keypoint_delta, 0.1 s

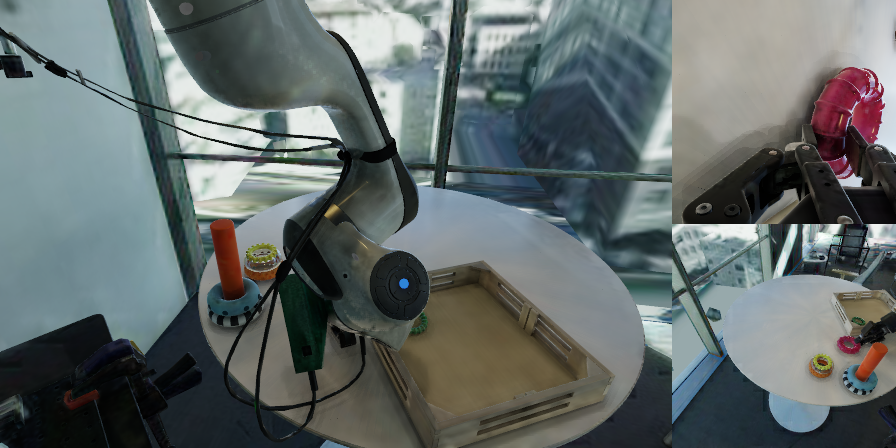R -20 472 541, -25 69 69, -23 -73 65, 27. Camera 495, -1 48 88, 100 1 0

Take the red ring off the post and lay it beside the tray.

R500500500497490510503510491
